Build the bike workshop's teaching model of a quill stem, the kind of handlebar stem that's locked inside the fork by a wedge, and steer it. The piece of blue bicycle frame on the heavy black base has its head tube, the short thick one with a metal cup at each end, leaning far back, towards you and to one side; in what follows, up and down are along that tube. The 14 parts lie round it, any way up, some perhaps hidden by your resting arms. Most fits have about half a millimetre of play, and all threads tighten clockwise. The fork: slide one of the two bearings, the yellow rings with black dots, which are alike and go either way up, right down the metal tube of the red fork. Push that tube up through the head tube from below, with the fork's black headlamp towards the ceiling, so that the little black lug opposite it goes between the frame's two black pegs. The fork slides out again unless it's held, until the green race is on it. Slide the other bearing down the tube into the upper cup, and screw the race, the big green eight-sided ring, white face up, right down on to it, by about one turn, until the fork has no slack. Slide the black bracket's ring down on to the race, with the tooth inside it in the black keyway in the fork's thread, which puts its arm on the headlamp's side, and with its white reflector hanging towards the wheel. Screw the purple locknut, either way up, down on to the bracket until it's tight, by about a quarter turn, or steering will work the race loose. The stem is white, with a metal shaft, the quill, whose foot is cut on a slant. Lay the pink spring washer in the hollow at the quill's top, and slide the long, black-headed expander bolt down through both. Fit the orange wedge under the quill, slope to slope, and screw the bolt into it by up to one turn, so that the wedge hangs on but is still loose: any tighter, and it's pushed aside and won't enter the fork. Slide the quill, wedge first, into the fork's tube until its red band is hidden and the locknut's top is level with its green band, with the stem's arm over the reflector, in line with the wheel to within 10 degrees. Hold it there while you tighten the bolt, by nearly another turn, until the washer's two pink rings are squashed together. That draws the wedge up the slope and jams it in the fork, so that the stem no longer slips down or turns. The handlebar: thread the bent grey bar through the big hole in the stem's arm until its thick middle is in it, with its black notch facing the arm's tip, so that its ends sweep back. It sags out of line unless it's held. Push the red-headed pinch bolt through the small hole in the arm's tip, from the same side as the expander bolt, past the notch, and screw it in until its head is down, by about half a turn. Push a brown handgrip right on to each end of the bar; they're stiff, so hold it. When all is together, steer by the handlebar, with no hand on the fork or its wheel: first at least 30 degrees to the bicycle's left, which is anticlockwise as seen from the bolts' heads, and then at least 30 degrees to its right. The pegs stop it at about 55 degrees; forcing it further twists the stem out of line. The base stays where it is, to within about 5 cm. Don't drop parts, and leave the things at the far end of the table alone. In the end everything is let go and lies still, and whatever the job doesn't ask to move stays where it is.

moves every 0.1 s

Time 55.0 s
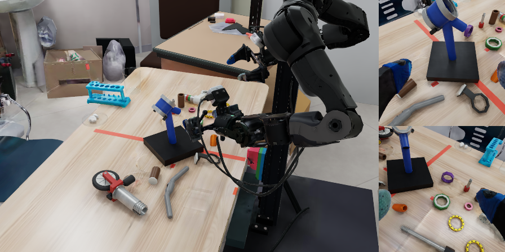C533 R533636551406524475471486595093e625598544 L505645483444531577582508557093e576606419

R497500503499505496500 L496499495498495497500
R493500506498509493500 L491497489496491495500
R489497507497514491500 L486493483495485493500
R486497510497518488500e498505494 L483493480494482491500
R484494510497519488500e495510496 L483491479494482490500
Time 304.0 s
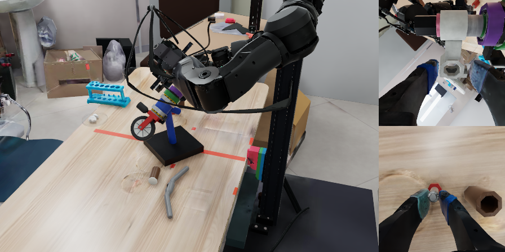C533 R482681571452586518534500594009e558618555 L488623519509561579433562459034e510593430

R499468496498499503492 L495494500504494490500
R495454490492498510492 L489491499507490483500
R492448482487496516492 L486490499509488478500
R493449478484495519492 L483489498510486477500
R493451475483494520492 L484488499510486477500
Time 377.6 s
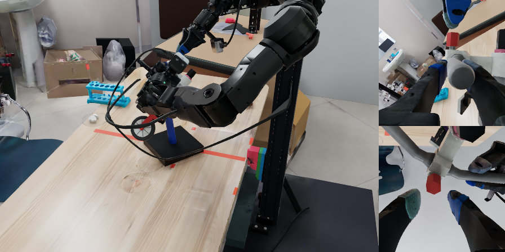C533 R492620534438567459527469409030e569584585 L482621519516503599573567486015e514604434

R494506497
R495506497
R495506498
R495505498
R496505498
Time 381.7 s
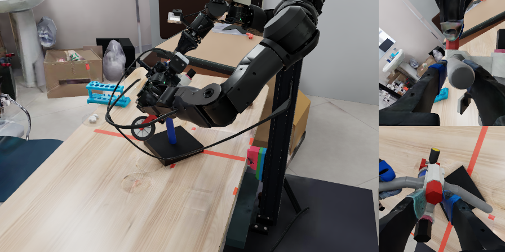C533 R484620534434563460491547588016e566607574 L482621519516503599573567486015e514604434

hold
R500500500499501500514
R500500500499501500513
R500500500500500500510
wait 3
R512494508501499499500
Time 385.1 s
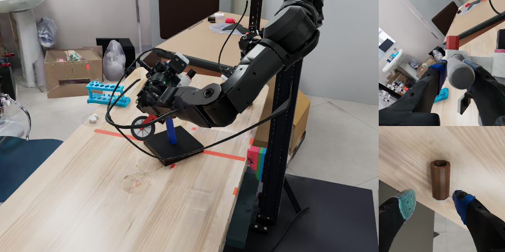C533 R548680580498600497456501590041e597602575 L482621519516503599573567486015e514603434

R496514505502499500500
R498516505
R499509502
R500507501
R500508499e495499503
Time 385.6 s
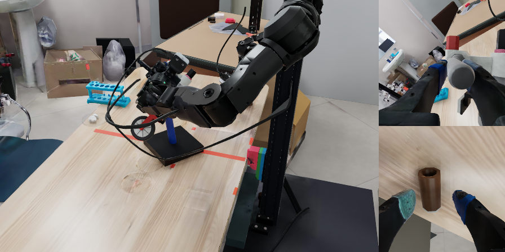C533 R547685582498600499456500590041e595605573 L482621519516503599573567486015e514603434

R501510498e494499503
R502508501
R501507502
R501508501
R500508499
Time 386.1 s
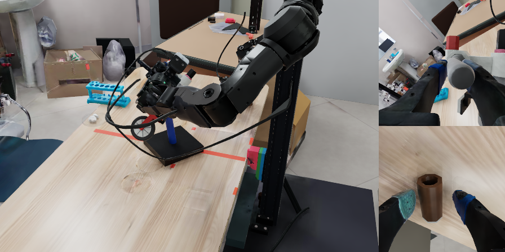C533 R547689582498600499456500590041e593606573 L482621519516503599573567486015e514603434

R500504499500500500460
R500501499500500500460e498497503
R501501500500500500474
R501501499499500500476
R501501499500500500476
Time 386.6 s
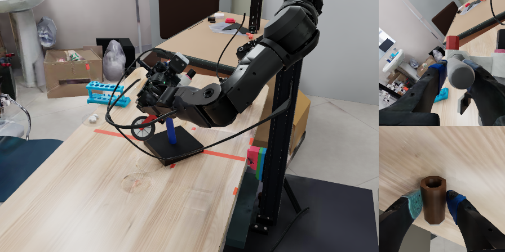C533 R547690582498600499456500590025e592606574 L482621519516503599573567486015e514603434

R501501499500500500476
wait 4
L502500495506495504490
L504499491511490507490
L505498489513487508490
L506498489513487508490
L507499489513487508490
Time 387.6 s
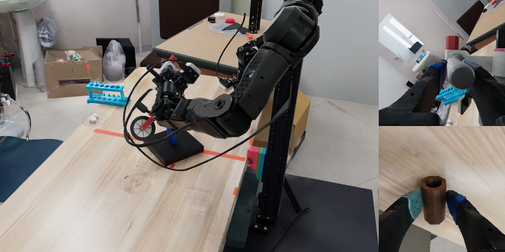C533 R547690582498600499456500590025e592605574 L484621514500486599564576511015e522607428

L507500490513487508490
L507500491512488507490
L506501492511490506490
L505501494509492505490
L505501495508492505490
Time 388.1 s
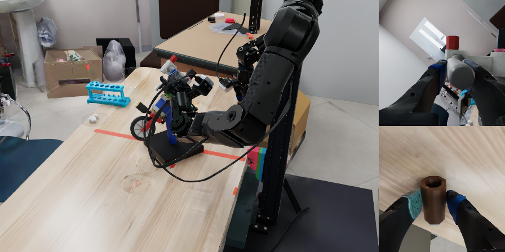C533 R547690582498600499456500590025e592605574 L487621510485468593551578535015e529612427

L505501495508492505490
L505502495508492505490
L504501496506494504490
L502500498503497502490
hold
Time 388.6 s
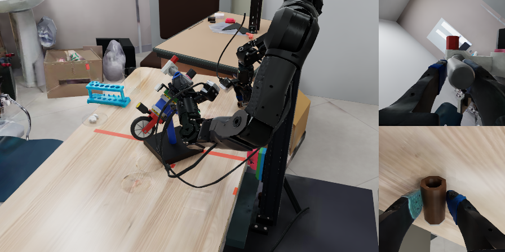C533 R547690582498600499456500590025e592605574 L489622508479459589543577546015e532615429

hold
hold
R496486498500498502490
R492472497500497503490
R477463493501492510490
R463461489502488516490
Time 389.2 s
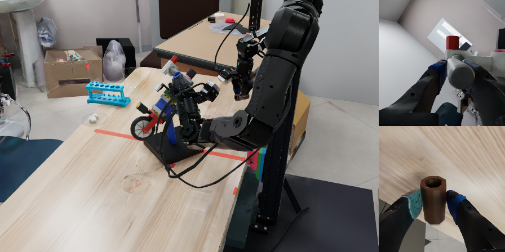C533 R541679579489599499450495586025e594600577 L489622508479458588543577547015e533615429

R455465482502484519490
R452468481503483521490
R450469480503483521490
R449468482503483522490
R449469482502483522490
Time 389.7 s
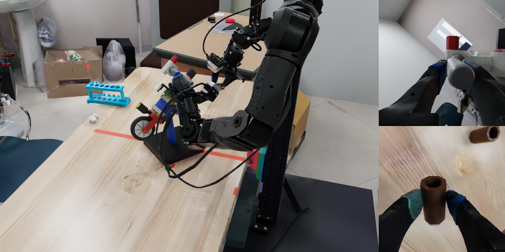C533 R518663570454589495434469568025e593599578 L489622508479458588543577547015e533615429

R450470480502483521490
R450470480503483521490
R451470480502483521490
R451470481502484521490
R451471483503484521490
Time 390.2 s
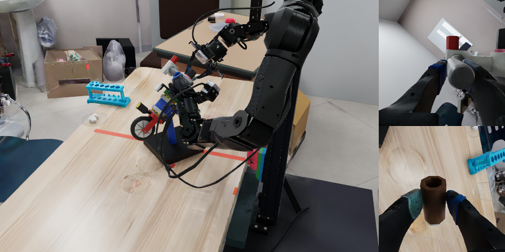C533 R494648558427565479433441545025e585604576 L489622508479458588543577547015e533615429

R453472482502484520490e472506499
R455472483502486519490e469504498
R470479486502491513490
R484485487501496507490
R493492491501498503490
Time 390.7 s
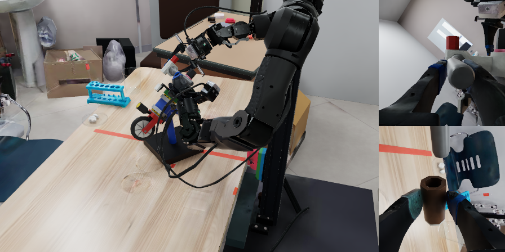C533 R480638550419548466442425533025e575607575 L489622508479458588543577547015e533615429

R495494493
R496495496
R498497498
hold
hold
hold
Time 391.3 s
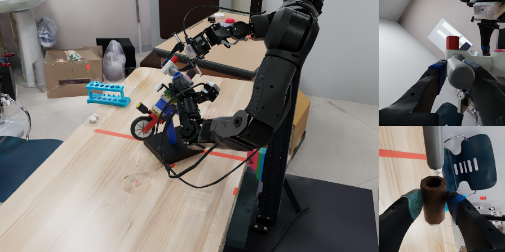C533 R479636548419547465443424532025e574607574 L489622508479458588543577547015e533615429

R501497498501499500490
R502494495
R501495497
R501498500
R500500502
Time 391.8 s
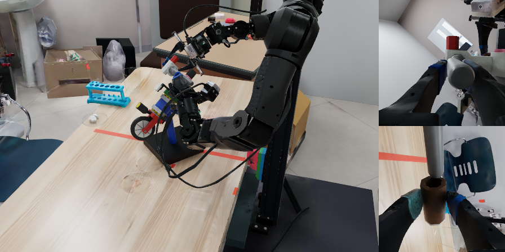C533 R479635547419547464443424531025e574607575 L489622508479458588543577547015e533615429

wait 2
R499499501501499501490
R497498500503498501490
R497497498
R499497497
R501498494
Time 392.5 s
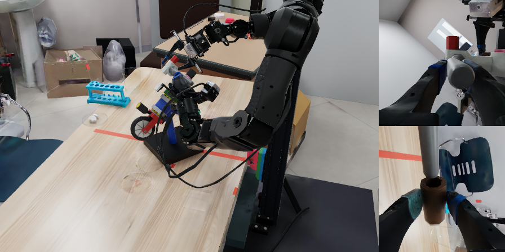C533 R478634547419547465443423528025e574607575 L489622508479458588543577547015e533615429

R501497492
R501498493
R501498493e499496503
R501498492e499496503
R501496491
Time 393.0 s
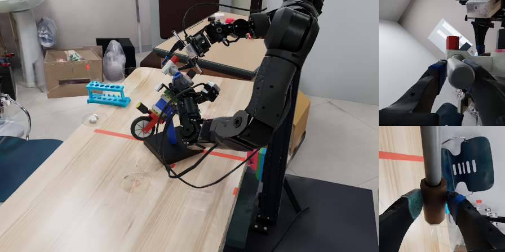C533 R479634545419549467443423528025e573606575 L489622508479458588543577547015e533615429

R501495490
R501494488
R501494487498498502490
R501494487497497502490
R500500500500500500490
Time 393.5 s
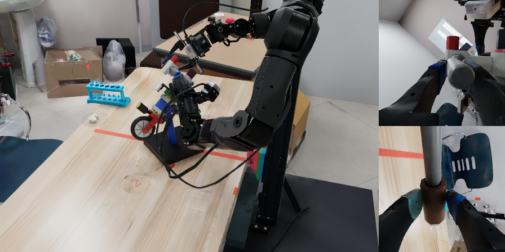C533 R479633545419549470443423527025e573606575 L489622508479458588543577547015e533615429

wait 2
R500499498
R500498496497497502490
R500498494495494503490
R500497492496495502490
R501495490498498501490
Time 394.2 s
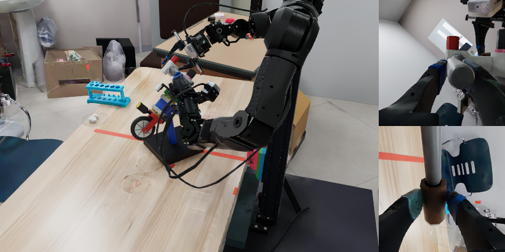C533 R479633545419548466443422527025e574606575 L489622508479458588543577547015e533615429

R501495490
R501494487498497501490
R501493484497497501490
R501493484497497501490
R501493485496496501490e498497502
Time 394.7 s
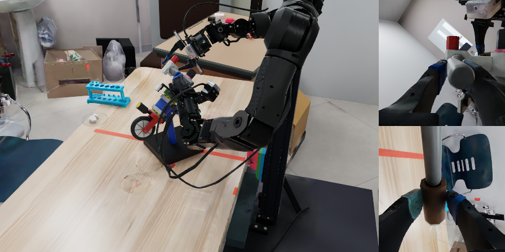C533 R479633545419549469443422527025e573606575 L489622508479458588543577547015e533615429

R501493485496496502490e498497502
R501494485496496502490
R501494485496496502490
R501495489497496501490
R500501503
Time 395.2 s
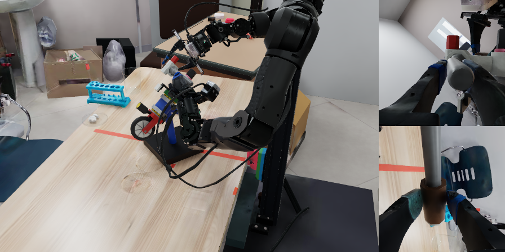C533 R479631539420546462443423528025e573606576 L489622508478458588543577547015e533615429

R499501504
R500501503
R500501502
R500501502
hold
R500499498
R501498495499499501490
R501497493
R501496492
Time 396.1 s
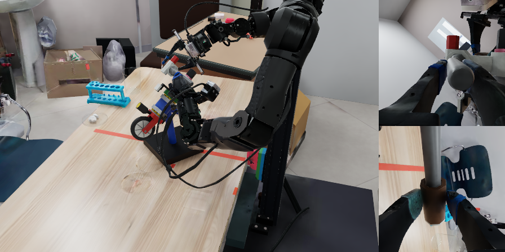C533 R479631540419546463443423528025e573605576 L489622508478458588543577547015e533615429

R501495491499498501490
R501495490498498501490
R501495488498498501490
R502494486498497501490
R502493485497497501490
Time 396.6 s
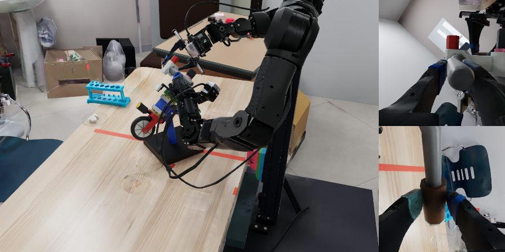C533 R480630538419546463443422527025e573606576 L489622508478458588543577547015e533615429

R502493486498498501490
R502494486
R502494487e497498501
R502494487498498500490e497497502
R502494487498497500490
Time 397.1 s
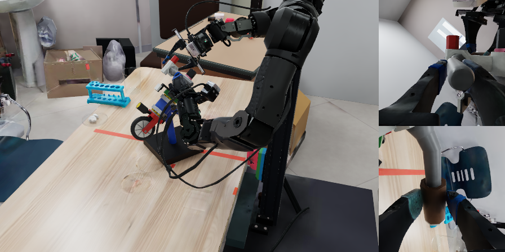C533 R480629535419546463443423528025e572605576 L489622508478458588543577547015e533615429

R502494487498497501490
R502493486498498501490
R502492483498497501490
R502492482497496501490
R502491480497496502490
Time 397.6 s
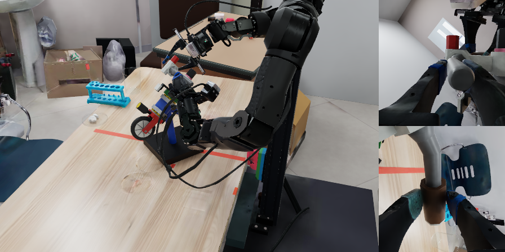C533 R480628535419548466443422528025e572605576 L489622508478458588543577547015e533615429

R503489477496495502490
R503489476496495502490
R503490477495494502490
R503490477495493502490
R503490477495493502490
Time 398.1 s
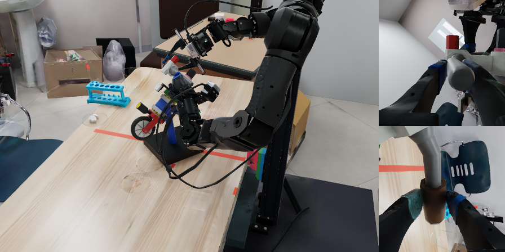C533 R480628535418548469443422527025e571606575 L489622508478458588543577547015e533615428

R503490477495493502490
R503490478494493502490
R503490478494493502490
R503490478494493502490
R503490477494493502490
R503491480494493502490
R502493484494493503490
R501493486494493503490
R501495487494494502490
R502493484495495502490
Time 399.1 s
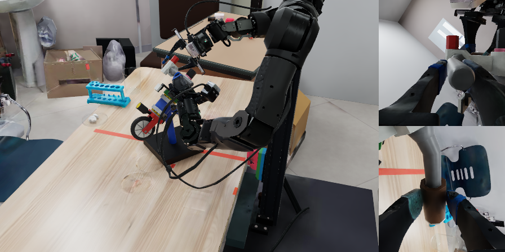C533 R480628535419547465443422528025e571606575 L489622508479458588542577547015e533615428

R503491481496495502490
R503490479496495502490
R503489476495495502490
R503489476495495502490
R504488473494494502490
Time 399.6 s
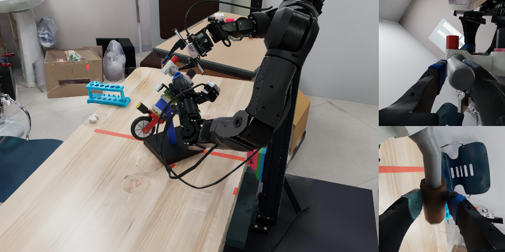C533 R480628535418548468444422527025e571606575 L489622508479458588542577547015e533615428

R504486471494493502490
R504486470494492502490
R504486471493492503490
R504486471492492503490
R504487471492491503490
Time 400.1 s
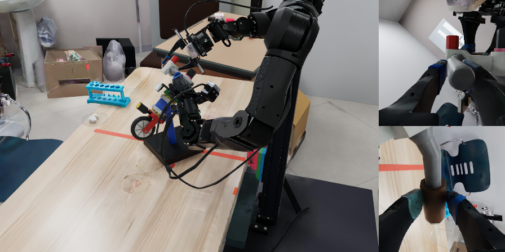C533 R480628535418549470444422527025e571606575 L489622508479457588542577548015e533615428

R504487471492491503490
R504487471492491503490
R504487471492491503490
R504487471492491503490
R504487471492491503490
R503490477492491503490
R503492482493491503490
R502494486493492502490
R502495488494494502490
R501496491495495502490
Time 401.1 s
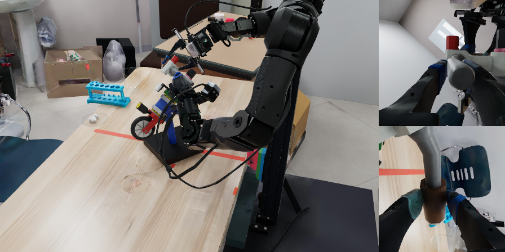C533 R480628535419546464443422528025e571605576 L489622508479458588542577547015e533615428

R501497493496496502490
R501498495497496501490
R501498497497497501490
R500499498497498501490
R500499497498498501516
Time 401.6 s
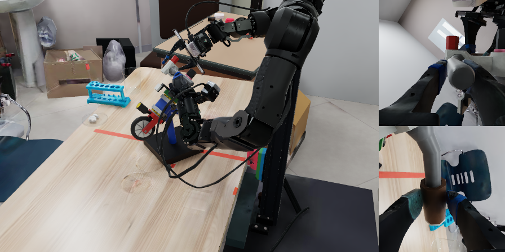C533 R480629535419545461444422528025e572605576 L489622508479458588542577547015e533615429

R501499497499498500516
R501499497499499500513
R500499498
R500499498
R501499498
hold
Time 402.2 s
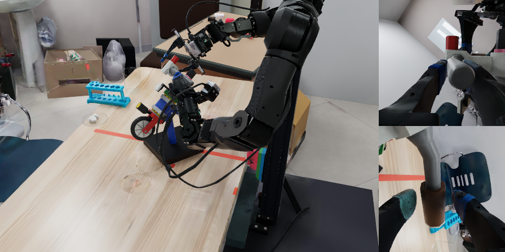C533 R480628534420544460444423529039e572605576 L489622508478458588543577547015e533615429

hold
hold
hold
L500500500500501500516
L500500500500501500516
R513494506 L502507487500500500513
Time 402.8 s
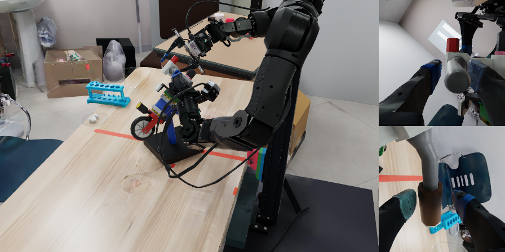C533 R481627534420543459443423529039e573604576 L490621508480456588543577548029e533615428

R526487513 L505514475
R531494522496509499500 L504517474
R530502525491516498500 L502514480498498499500
R520519523488520496500 L500508489e509502498
R509528522486523495500 L499505495e507503500
